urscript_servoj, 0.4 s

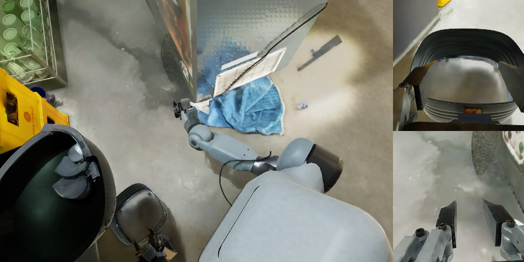R joints -67 84 26 84 32 -8 34, 537 -350 163, 75 -42 -52, -56 -81 -16, 29. L joints 116 -70 -32 -119 -13 6 3, 293 219 228, 83 -18 -53, -21 -98 1, 67. Camera 158 28 1333, 17 -25 -95, -82 -57 0
servoj([-1.1768, 1.4655, 0.4501, 1.4614, 0.5577, -0.1399, 0.5941]) # right
rq_move(181) # right
servoj([2.0323, -1.2277, -0.5507, -2.0786, -0.2184, 0.1030, 0.0442]) # left
rq_move(87) # left

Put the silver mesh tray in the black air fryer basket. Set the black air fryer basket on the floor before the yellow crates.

servoj([-0.8896, 1.4337, 0.4619, 1.0147, 0.6925, 0.0580, 0.6150]) # right
rq_move(182) # right
servoj([2.2318, -1.2058, -0.5835, -2.0371, -0.2128, -0.1487, 0.0621]) # left
rq_move(89) # left
